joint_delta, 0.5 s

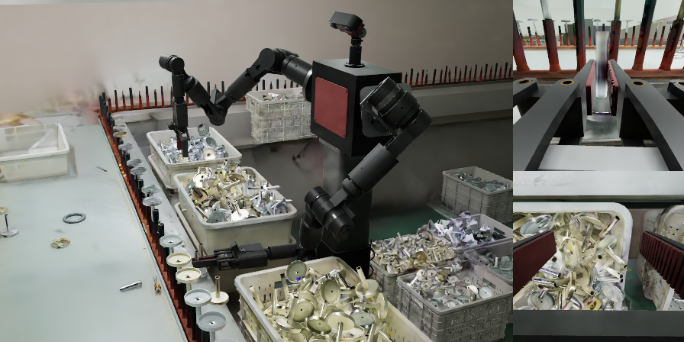R joints -70 60 126 -111 46 143 16, 435 -446 224, -2 -1 -100, -1 -100 1, 86. L joints 41 94 35 -52 19 97 -152, 533 135 54, 100 -8 1, -8 -100 0, 12. Camera 904 1671 935, -33 -88 -34, -94 35 0

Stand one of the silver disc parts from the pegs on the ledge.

L517524511548494484487496
